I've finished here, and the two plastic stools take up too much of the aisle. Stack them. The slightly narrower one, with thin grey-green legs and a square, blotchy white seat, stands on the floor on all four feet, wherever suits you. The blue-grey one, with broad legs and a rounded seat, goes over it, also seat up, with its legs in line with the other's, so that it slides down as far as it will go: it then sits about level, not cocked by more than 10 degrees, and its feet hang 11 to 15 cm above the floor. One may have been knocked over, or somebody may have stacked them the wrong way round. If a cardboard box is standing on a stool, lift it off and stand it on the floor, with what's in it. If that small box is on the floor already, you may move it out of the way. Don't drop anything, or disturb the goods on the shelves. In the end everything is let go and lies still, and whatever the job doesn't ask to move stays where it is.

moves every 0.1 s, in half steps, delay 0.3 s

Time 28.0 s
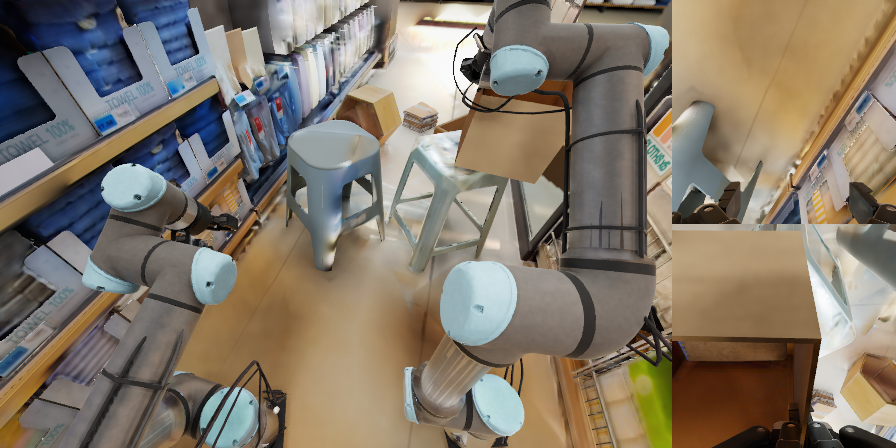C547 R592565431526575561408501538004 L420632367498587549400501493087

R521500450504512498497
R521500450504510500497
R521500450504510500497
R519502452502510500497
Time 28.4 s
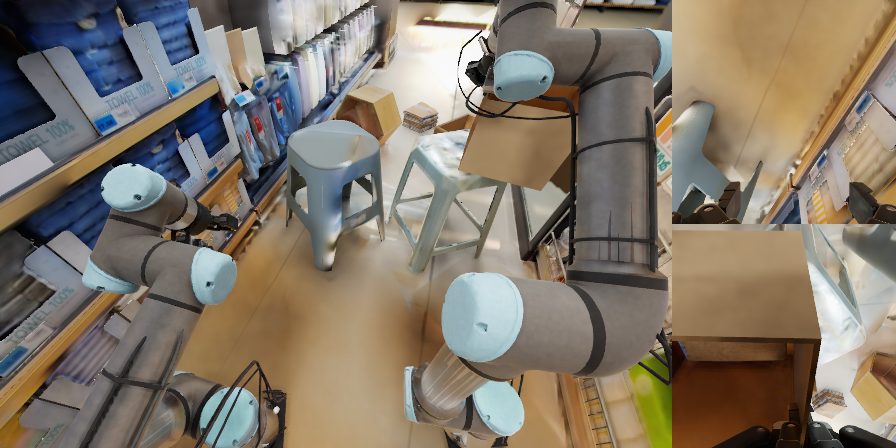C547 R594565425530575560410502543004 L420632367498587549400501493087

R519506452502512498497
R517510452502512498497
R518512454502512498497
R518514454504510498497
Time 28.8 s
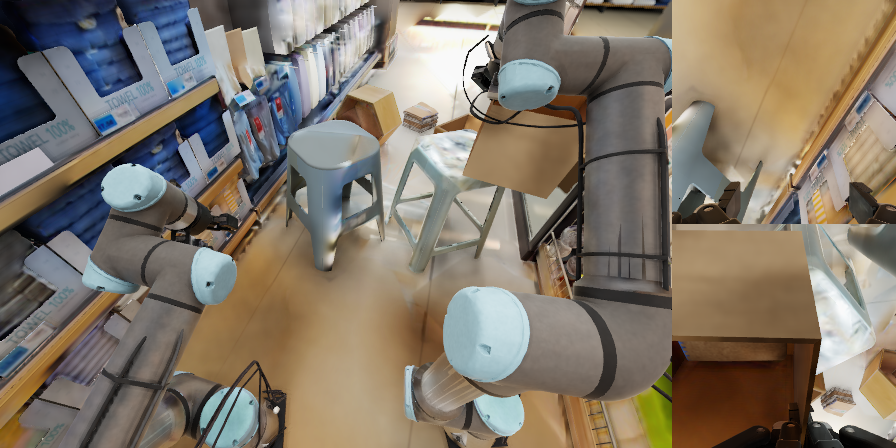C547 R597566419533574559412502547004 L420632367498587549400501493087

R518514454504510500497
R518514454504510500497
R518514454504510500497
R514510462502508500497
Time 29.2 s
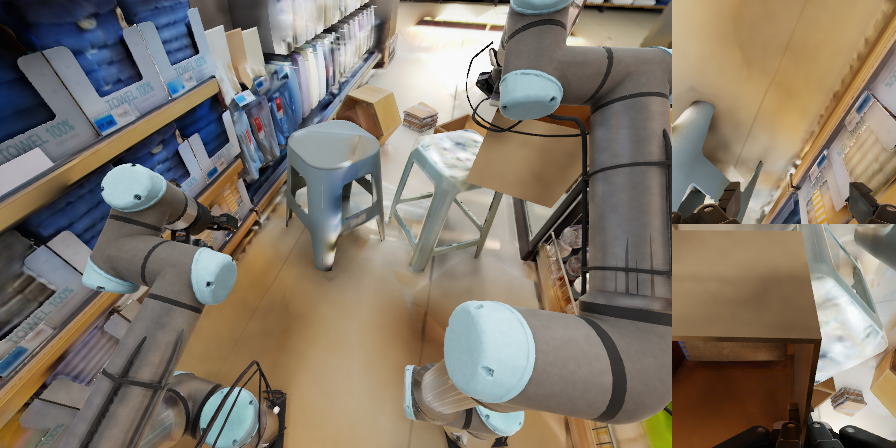C547 R599568414536573558414502551004 L420632367498587549400501493087

R514510462502508498497
R514512462502510498497
R516514460502510498497
R516514458502510498497
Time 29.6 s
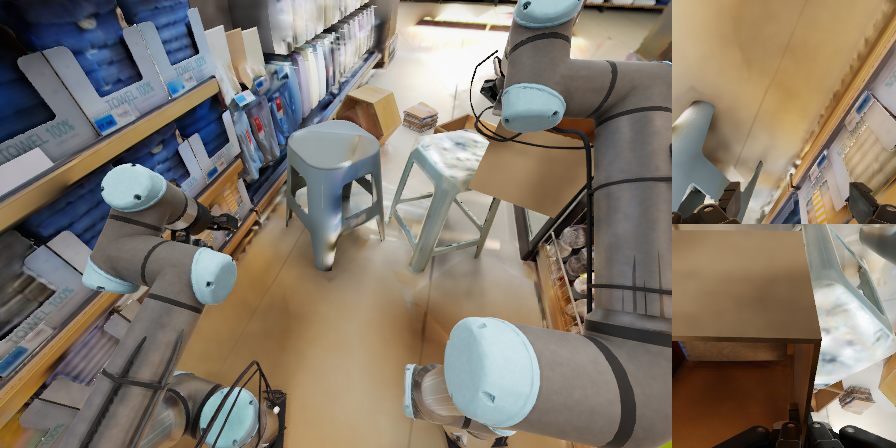C547 R601570409538573557416502554004 L420632367498587549400501493087

R516514458502510498497
R516514460504510500497
R514512462504508500497
R513512467504508500497
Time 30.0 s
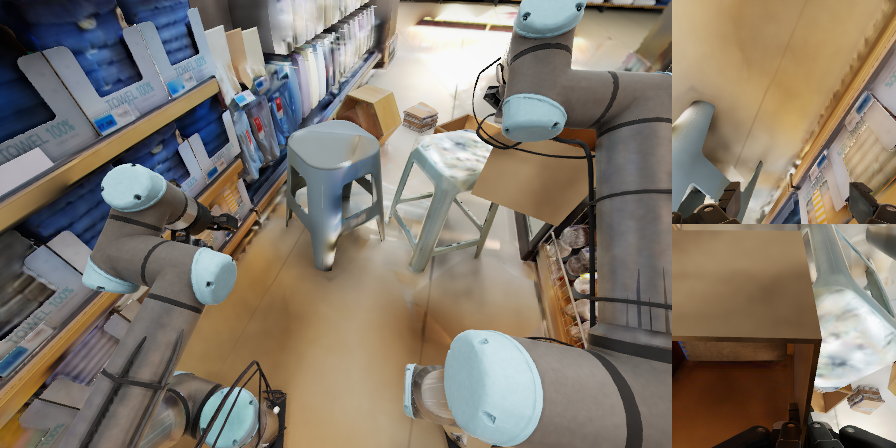C547 R603572405541572556418502557004 L420632367498587549400501493087

R511510469502508500497
R511508471502506498497
R510506475502506498497
R510504477
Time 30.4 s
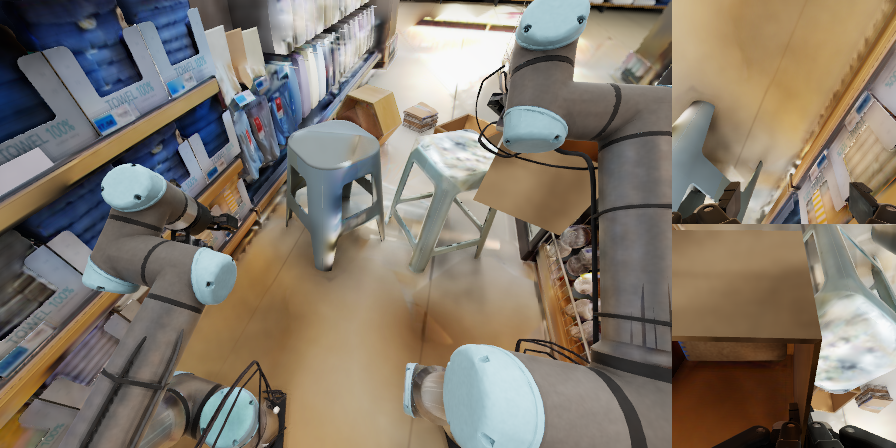C547 R605574401543572555420502560004 L420632367498587549400501493087

R508504479
R506504481502504500497
R506504481
R506502483502504500497
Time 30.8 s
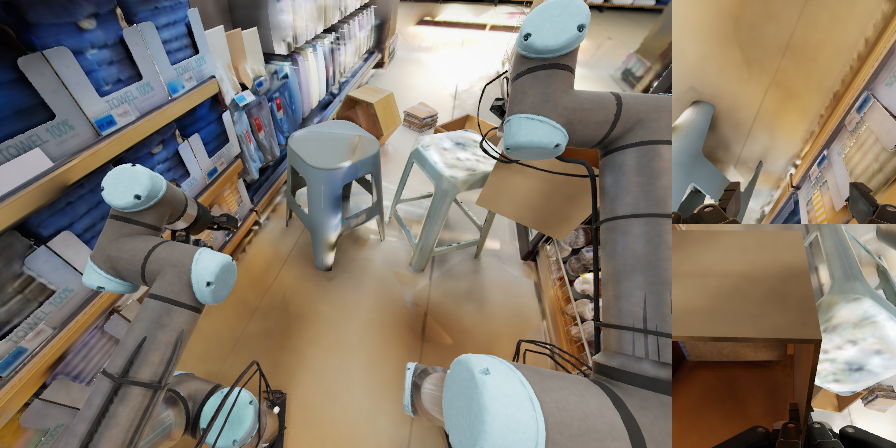C547 R606575398544571554421502562004 L420632367498587549400501493087

R504502483
R505502485
R505502487502504500497
R505500487
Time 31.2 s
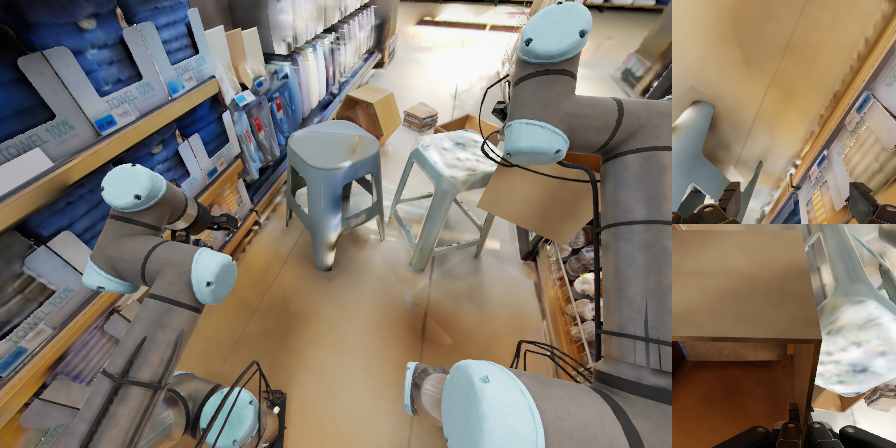C547 R607576396545571554422502563004 L420632367498587549400501493087

R503500488
R503500490
R503500490
R503500490500502498497
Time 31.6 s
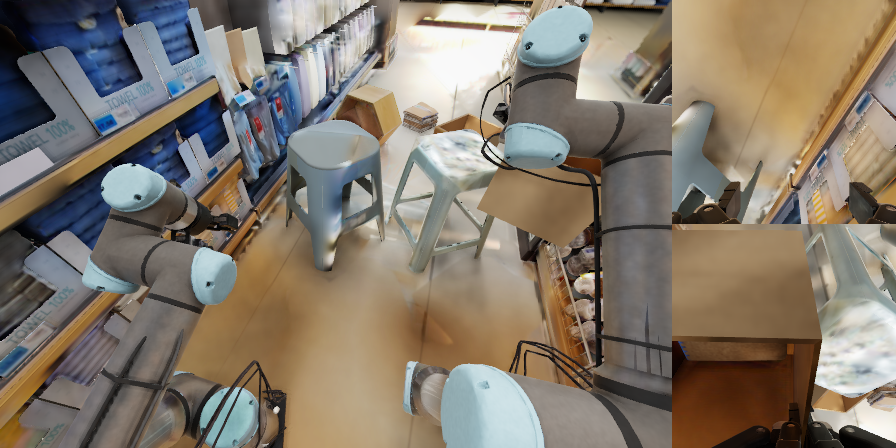C547 R607577395546571554423502564004 L420632367498587549400501493087

R503500490
R503500490500504498497
R503500490
R501500490
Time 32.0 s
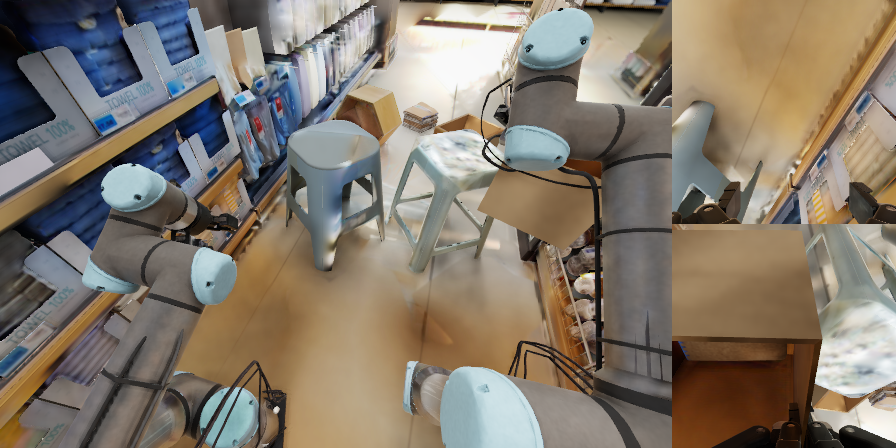C547 R608577394546571553423502564004 L420632367498587549400501493087

R501500490
R501500490
R501498492
R501498492
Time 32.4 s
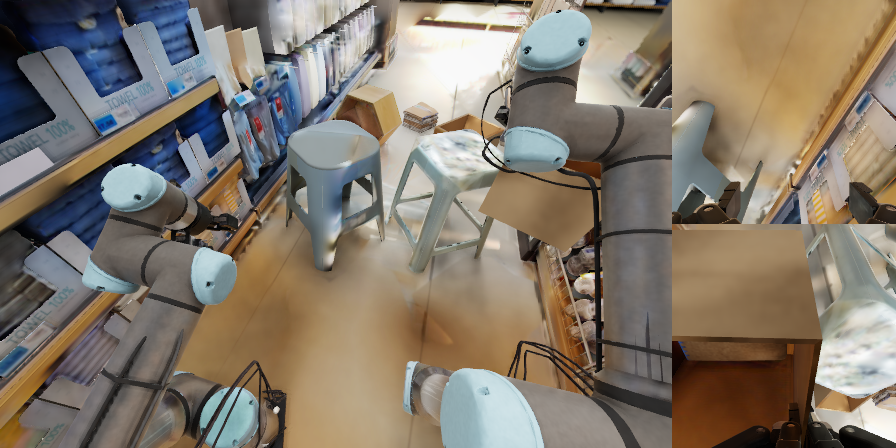C547 R608578393547571552424502565004 L420632367498587549400501493087

R501498494
R500498496
R500498496
R500498496
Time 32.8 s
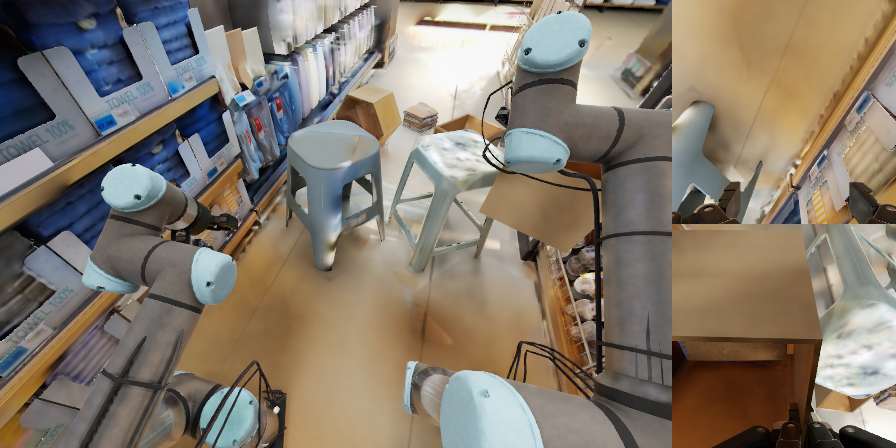C547 R608578393547571552424502565004 L420632367498587549400501493087

R500498498
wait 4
R502512504500504502497
R511544513500510504497
R525596526497520508497
R540658536495532511497
R552722541493544515497
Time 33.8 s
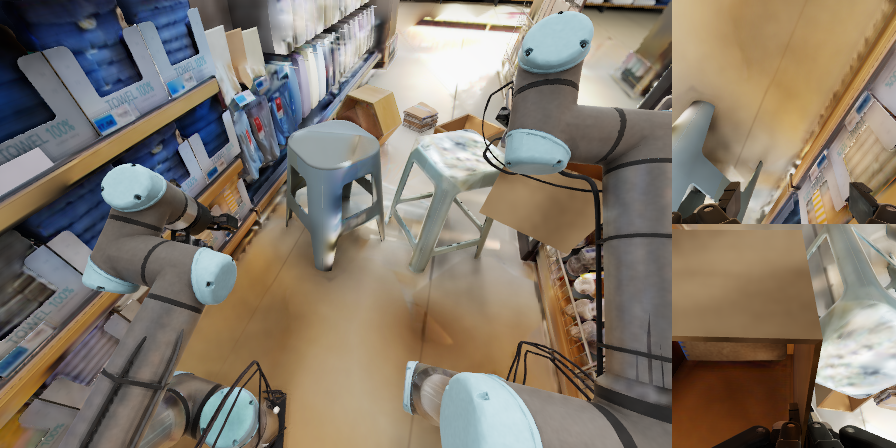C547 R608578392547571552425502566004 L420632367498587549400501493087

R561780532491556515497
R550732521493546513497
R550762501493552511497
R550788477493558509497
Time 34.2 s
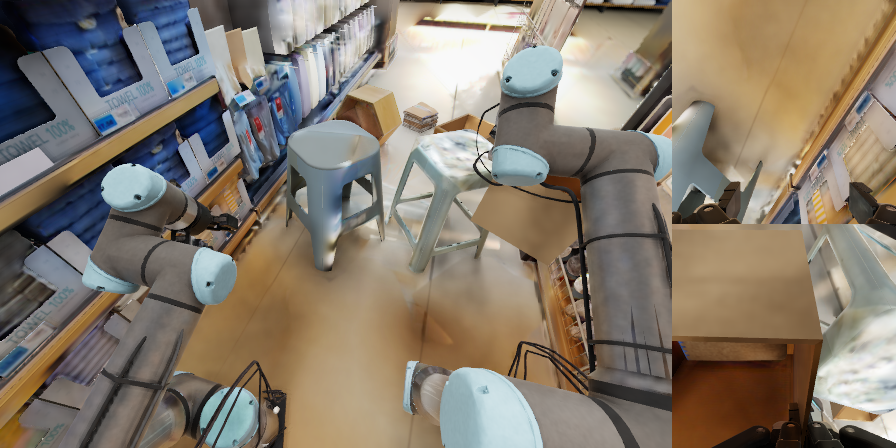C547 R613598397551574544435500576004 L420632367498587549400501493087

R538734474495546507497
R537762450494552505497
R533774424494556503497
R526718433496544500497
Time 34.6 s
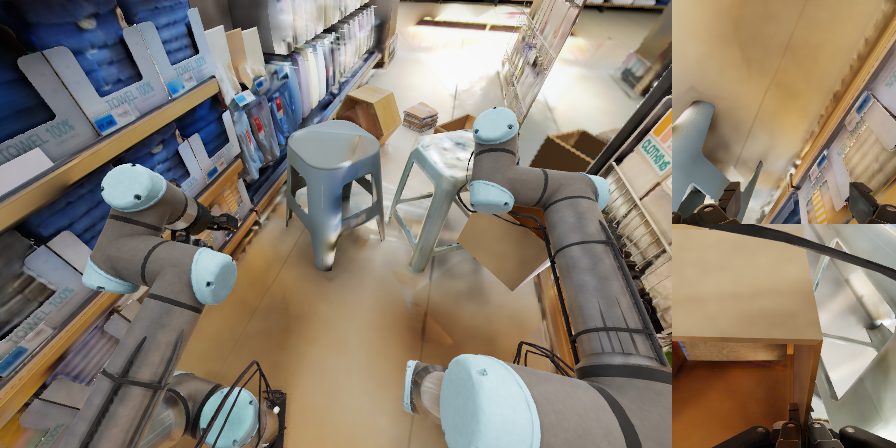C547 R619626398555578531451499587004 L420632367498587549400501493087

R522728412496548498497
R518720396496546496497
R513714382496546496497
R509690385497542494497
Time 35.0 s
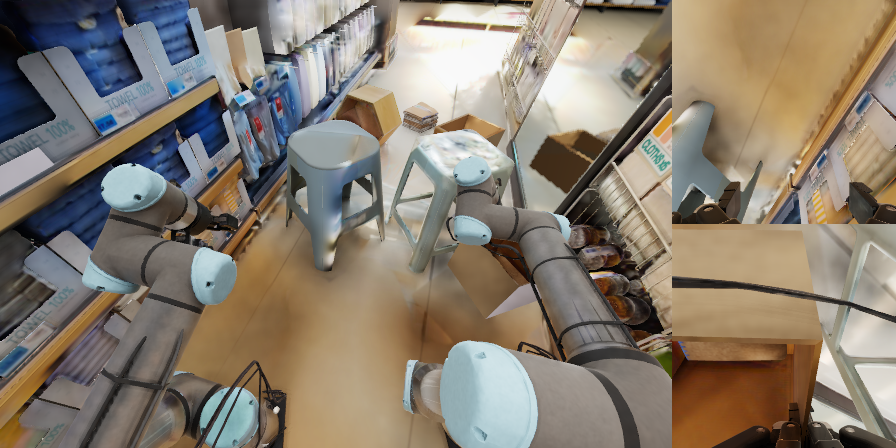C547 R623660390559579516472501596004 L420632367498587549400501493087

R505646403498532496497
R504596433498522496497
R502556460500512498497
R502528478500506498497
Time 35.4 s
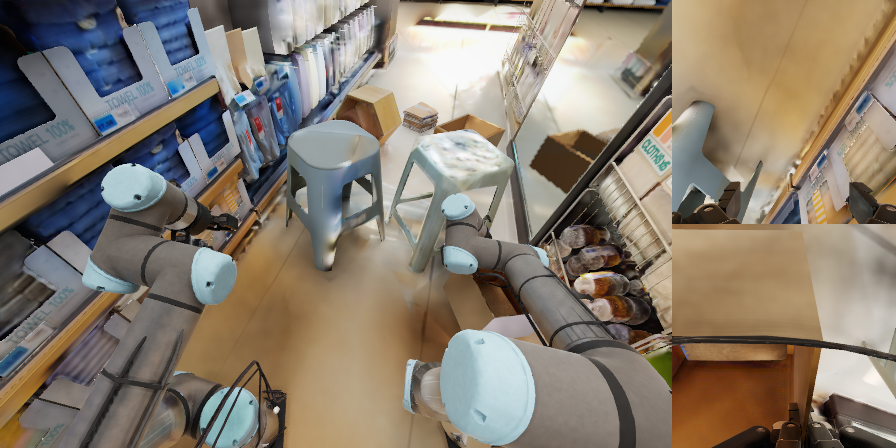C547 R625684377562578504490503600004 L420632367498587549400501493087

R501514490
R500506496
R500504498
hold
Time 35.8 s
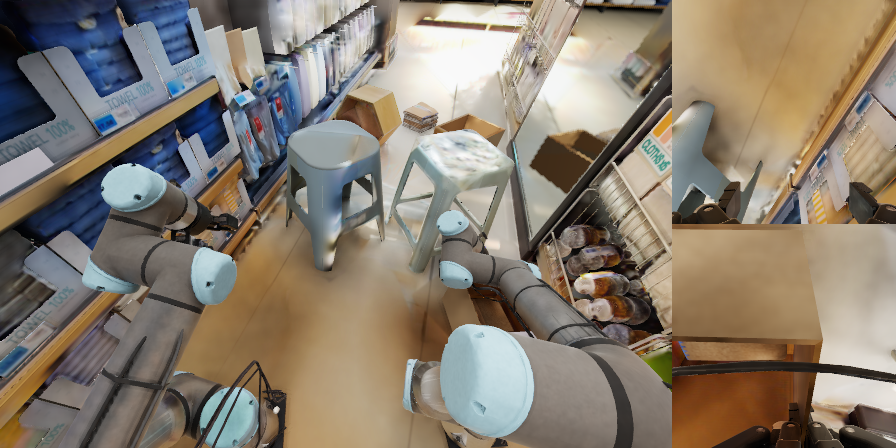C547 R625691372563578501495503600004 L420632367498587549400501493087

hold
hold
hold
hold
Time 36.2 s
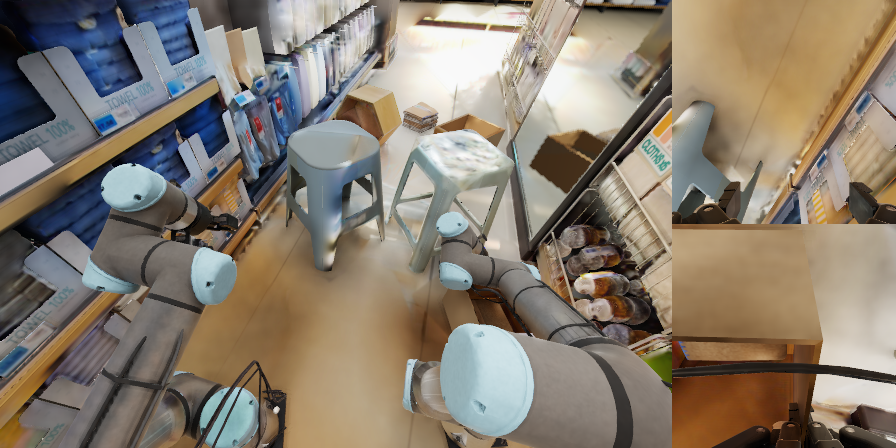C547 R625691372563577500496503600004 L420632367498587549400501493087

R500504500
R500506500
R500510500
R500512500
R500512500
R500512500
R500512500
R500510500
R500508500
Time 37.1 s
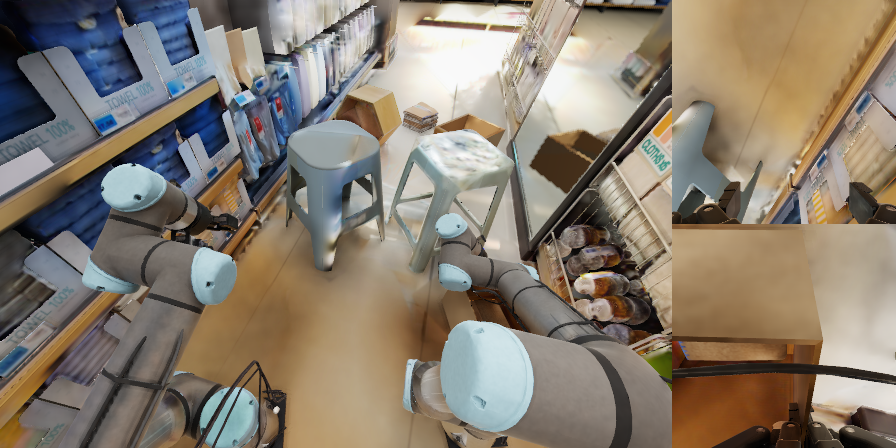C547 R625693372563577500496503600004 L420632367498587549400501493087

R500508500
R500508500
R500508500
R500508500
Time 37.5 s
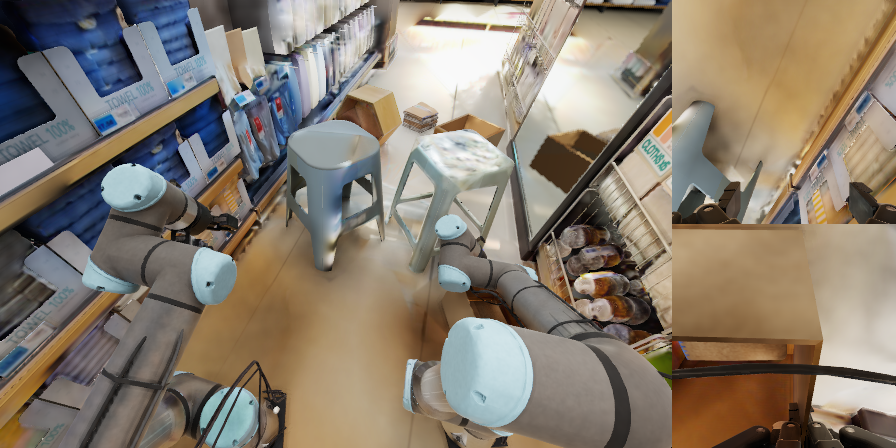C547 R625694372563577500496503600004 L420632367498587549400501493087

R500508500
R500508500
R500508500
R500508500
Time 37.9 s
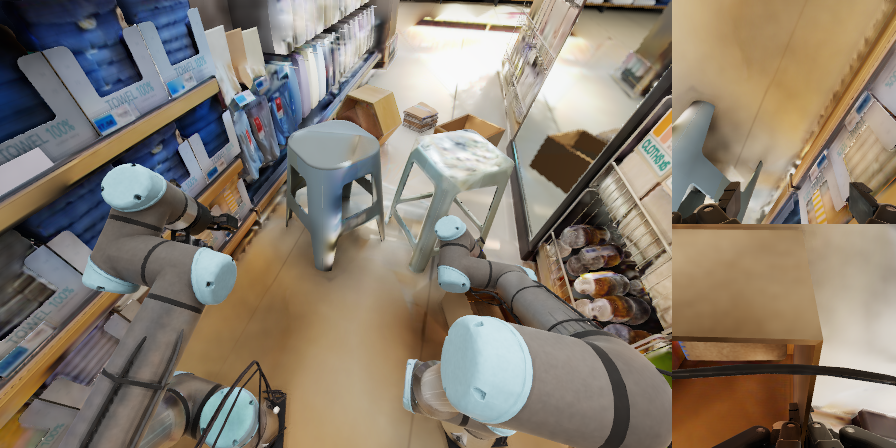C547 R625695372563577500496503600004 L420632367498587549400501493087

R500508500
R500506500
R500504500
hold
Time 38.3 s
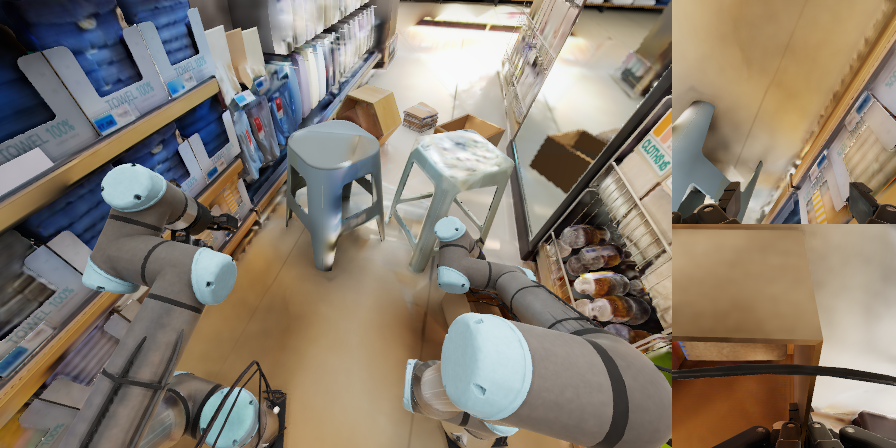C547 R625696372563577500496503600004 L420632367498587549400501493087

hold
hold
R500500500500500500540
R500500500500500500540
R500500500500500500540
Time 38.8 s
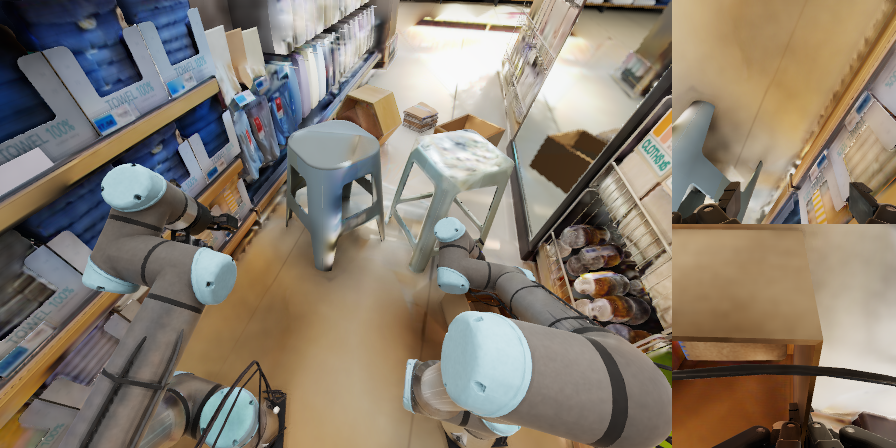C547 R625696372563577500496503600004 L420632367498587549400501493087

R500500500500500500540
R500500500500500500540
R500500500500500500540
R500500500500500500540
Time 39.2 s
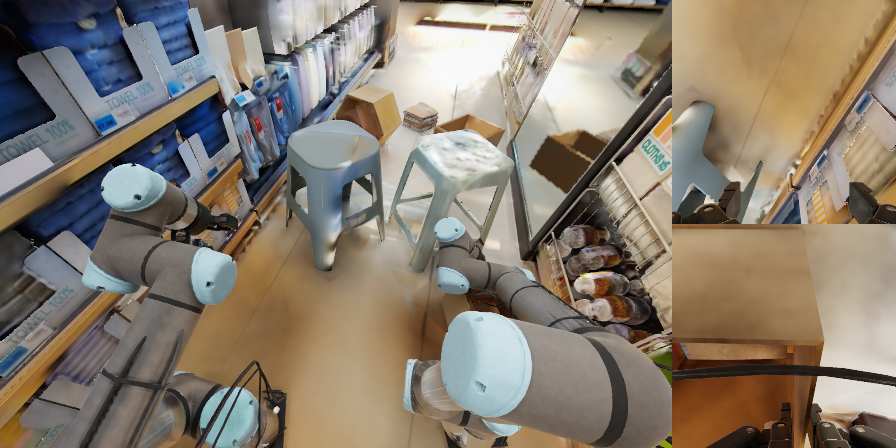C547 R625696372563577500496503600030 L420632367498587549400501493087

R500500500500500500540
R500500500500500500534
R500500500500500500520
R500500500500500500507
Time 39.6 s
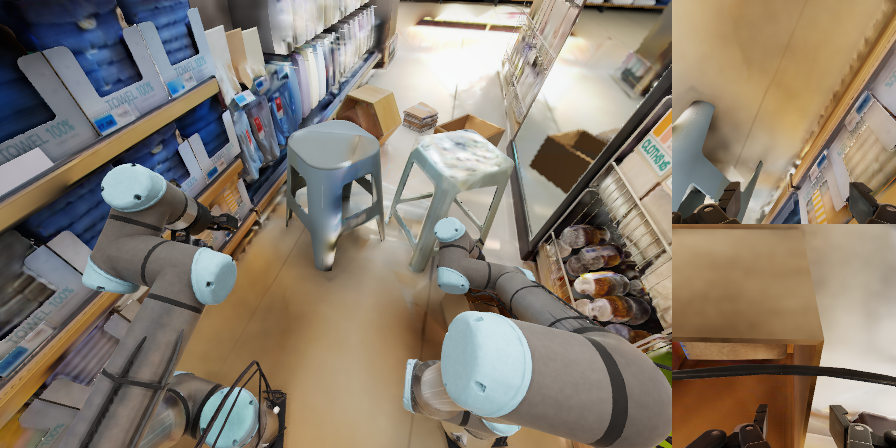C547 R625696372563577500496503600061 L420632367498587549400501493087

R500500500500500500505
hold
hold
hold
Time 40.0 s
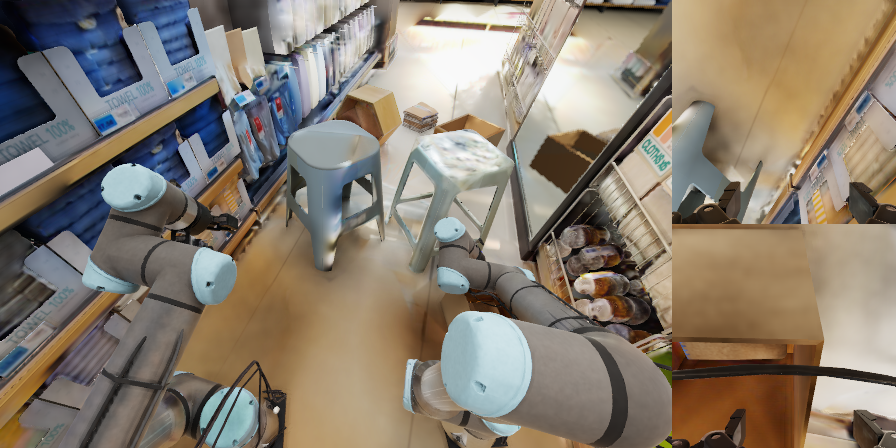C547 R625696372563577500496503600088 L420632367498587549400501493087

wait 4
R476470498
R450438499
R426406499
R412386500
R428408499
R450434499
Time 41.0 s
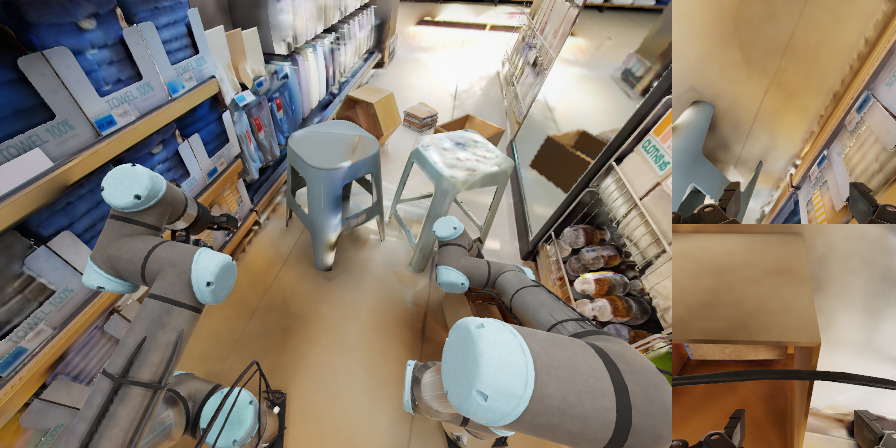C547 R621692372563578500496503600088 L420632367498587549400501493087

R472460499
R486478499
R494488501
R498494500
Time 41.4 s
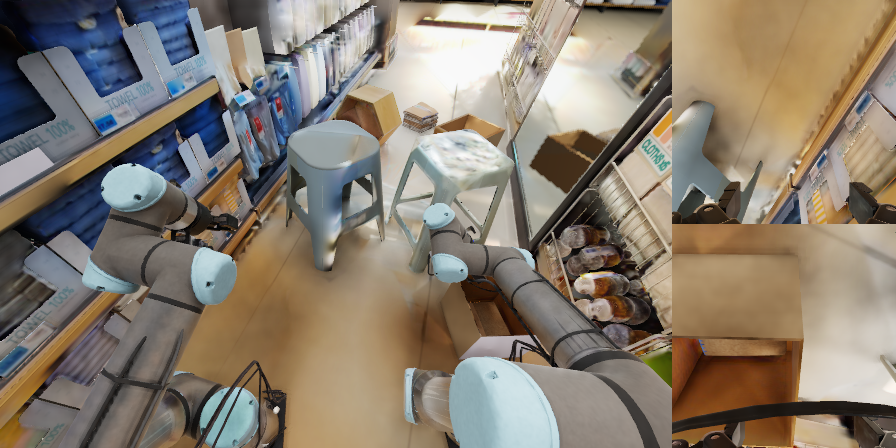C547 R613682372563578500496503600088 L420632367498587549400501493087

hold
hold
hold
R502504500
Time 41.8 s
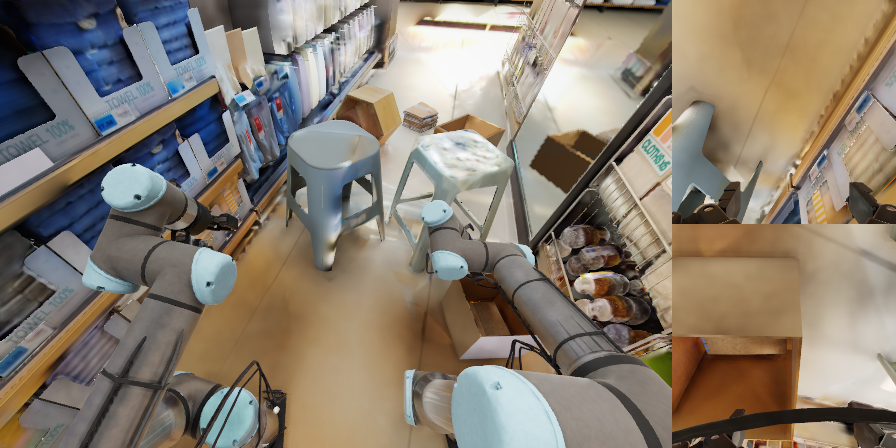C547 R612681372563577500496503600088 L420632367498587549400501493087

R502504500
R502504500
hold
hold
hold
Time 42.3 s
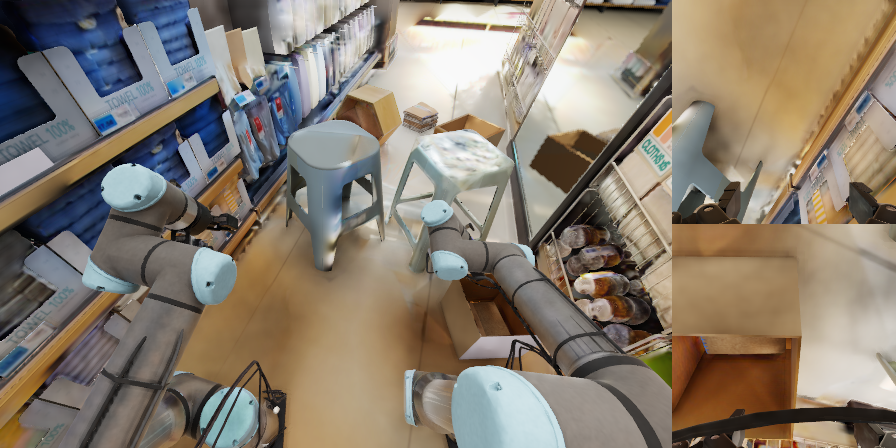C547 R612680372563577501496503600088 L420632367498587549400501493087

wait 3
R489494507504498504500 L505506508502498496500
R479490512509496505500 L509512515503496492500
R472486519513494507500 L512518523505494487500
R466482523515492507500 L515522529505494485500
R462482526517492508500 L517524531507494485500
R460480528519492508500 L517524532507494485500
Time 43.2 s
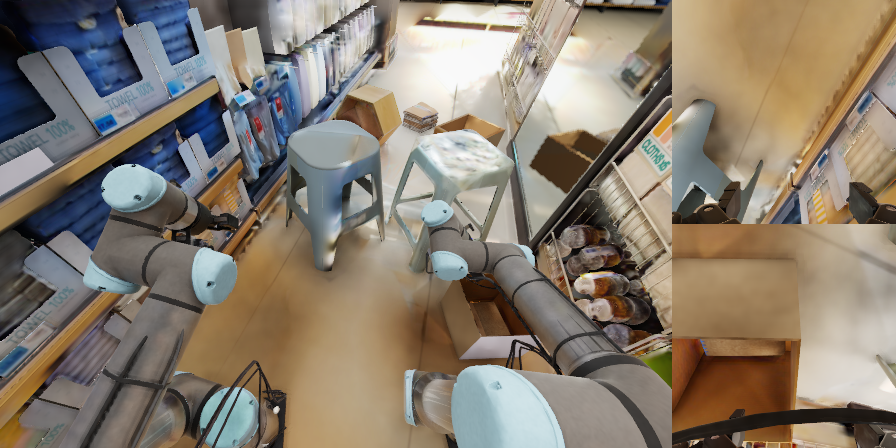C547 R611681372562578502495502600088 L420632368498587550400502493087

R460480528519492508500 L517524532506492483500
R460480528519492508500 L517524532506492483500
R460480528519492508500 L517524532506492483500
R460480528519490508500 L517524532506492483500
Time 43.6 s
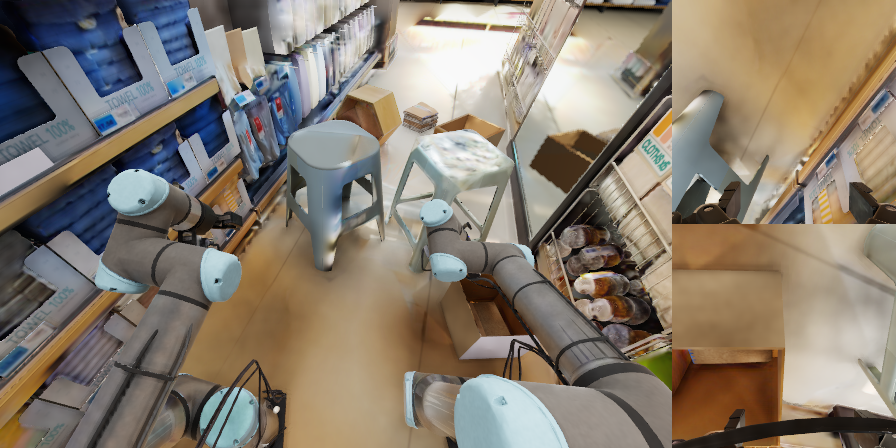C547 R607679375559580510492494599088 L422635372503585552401509490087

R459480528519490510500 L517526532506492483500
R459480528519490510500 L517526532506492483500
R458480526519490510500 L517526532506492483500
R458480526519492508500 L517524532506492483500
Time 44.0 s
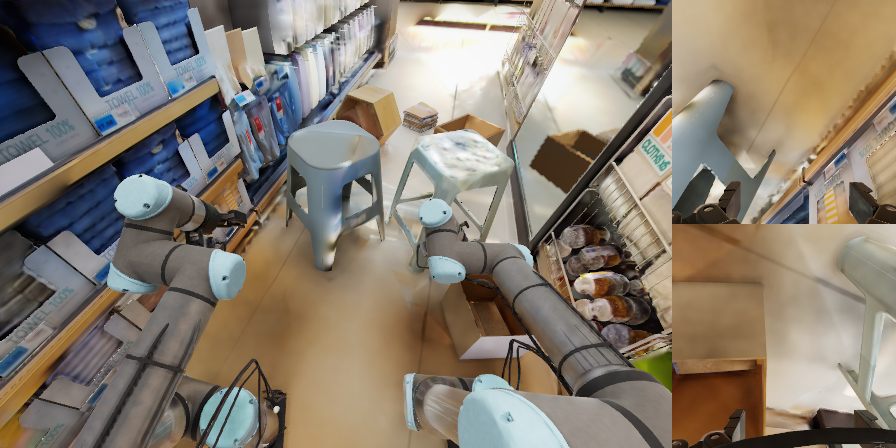C547 R603677378556581517489487599088 L424637375506584554402516487087

R458480526519492508500 L517524532504492483500
R468484519515494507500 L514518525505494487500
R468484519515494507500 L512520525505494487500
R468484519515492507500 L512520525505496487500
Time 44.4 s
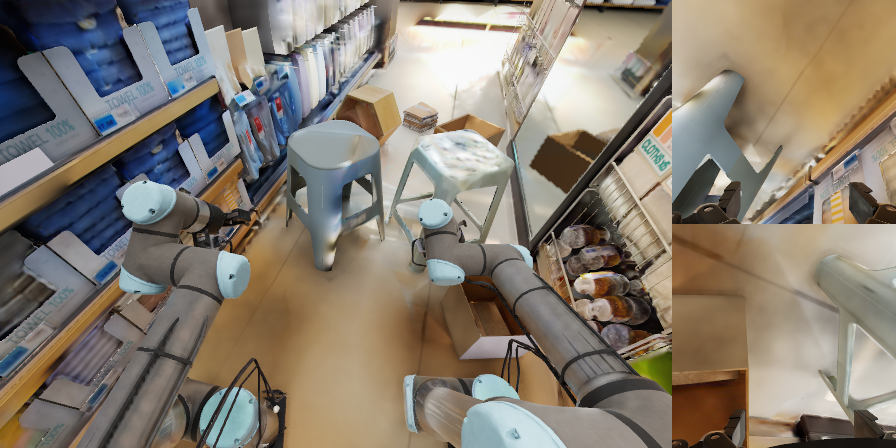C547 R597674382552581526486478597088 L426641380511581557404524484087

R464482522517492508500 L515522529505494485500
R462482524517492508500 L515524531505494485500
R460480526517492508500 L515524531505494485500
R460480526517492508500 L515524533506494483500
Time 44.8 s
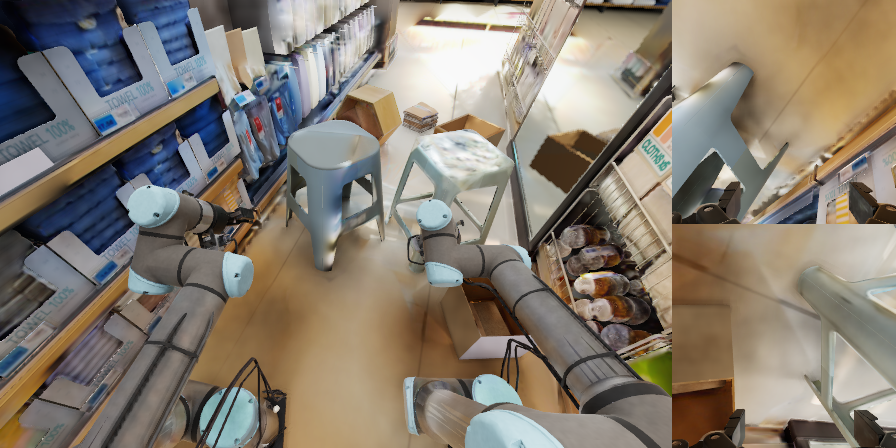C547 R593673384549581532484472595088 L428643383514579559406529483087

R468484519515494507500 L512520525505494487500
R468484519515492509500 L512520525505494487500
R466484519515492509500 L512520525505494487500
R464482522517492508500 L515520527505494485500
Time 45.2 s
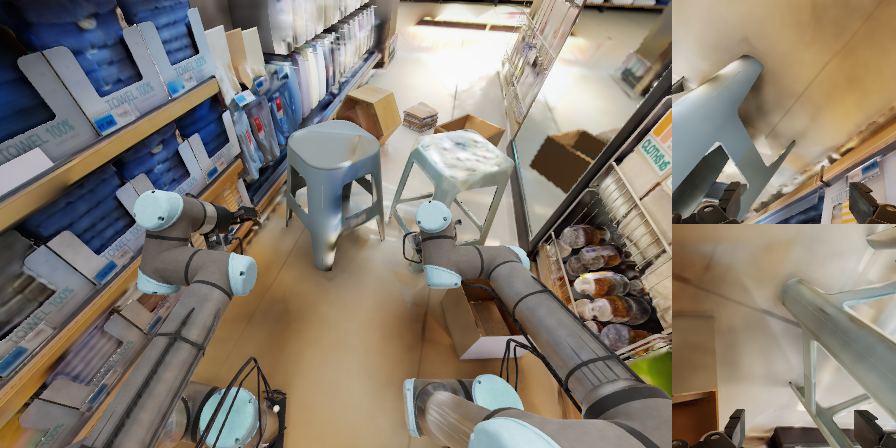C547 R589671387545580538482466592088 L430645386516577561408534481087

R462480524517492508500 L515522529507494485500
R460478524517492508500 L515522531506494483500
R460478524517492508500 L515524531506492483500
R468482519515492507500 L512520525505494487500
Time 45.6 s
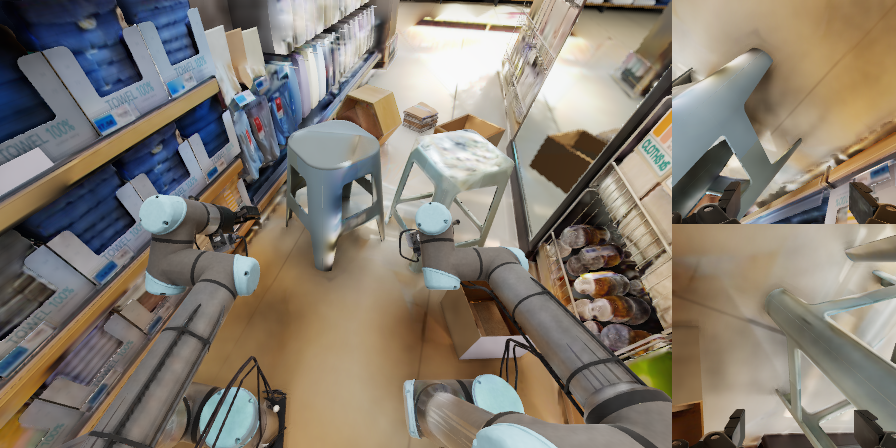C547 R585669390541579546480459589088 L431648390519575564411540480087

R468482519515492507500 L512520525505494487500
R466482519515492509500 L512520525505494485500
R464480522517492508500 L513520527505494485500
R460480522517492508500 L513522527504494483500
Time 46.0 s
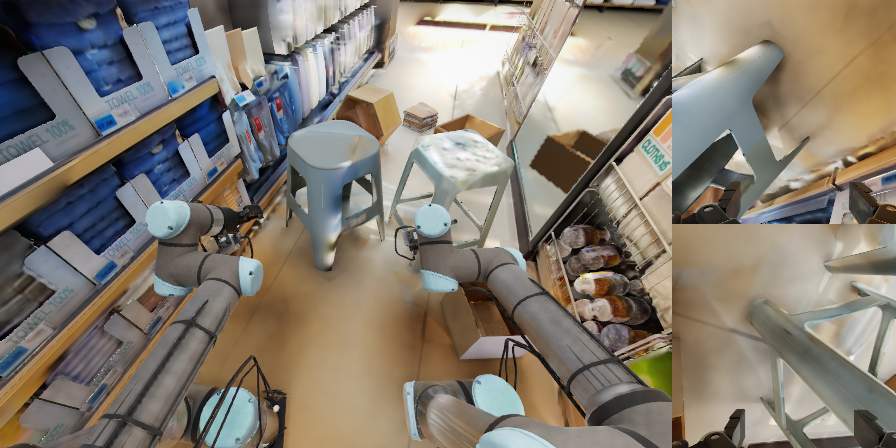C547 R580667393537577552479453585088 L433650393522572566414546478087

R460478524517492508500 L515522529504494483500
R458480524517492510500 L515522529506494483500
R466484519513494509500 L512518523505494487500
R466484519515492509500 L512518523505494487500
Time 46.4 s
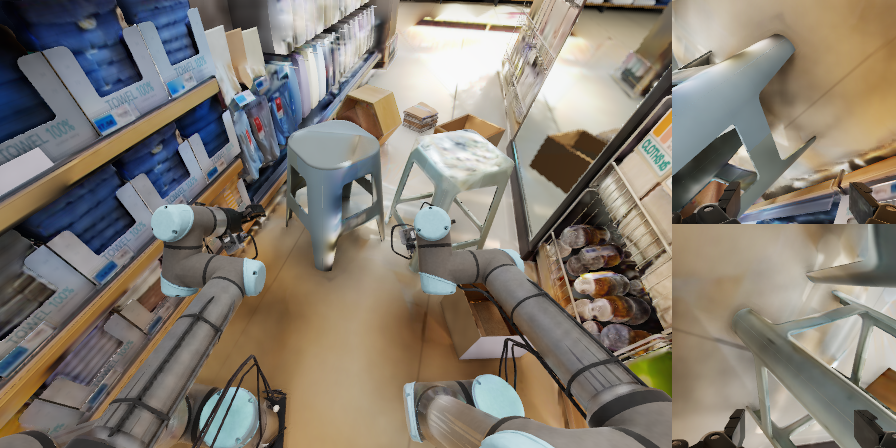C547 R576664395532575558478446581088 L435653396525569568418552477087

R466482519515492509500 L512520525505494487500
R464482522515492509500 L513520527505494485500
R462480522517492508500 L515522529504494483500
R460480522517492508500 L515522529506494483500
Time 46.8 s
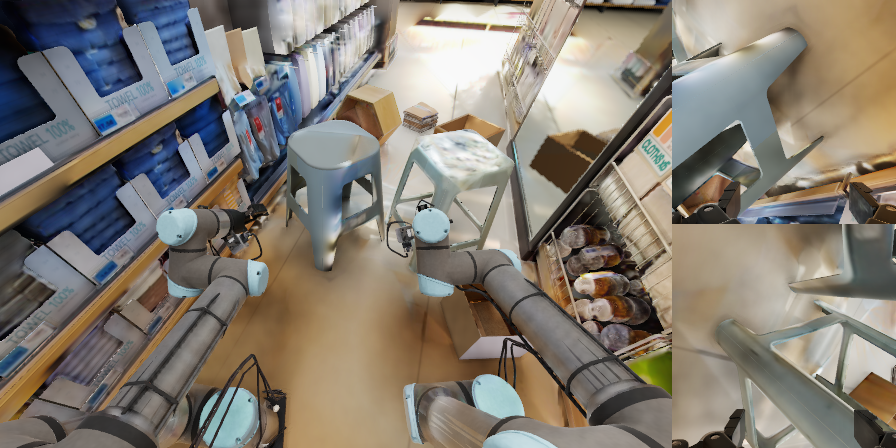C547 R572662398528572563478441577088 L436655400527566570421557476087

R460478522517492508500 L513524529506494483500
R468482517515492507500 L510518523505496487500
R466482517515492507500 L510518523505496487500
R466482519515492509500 L510520523505496485500
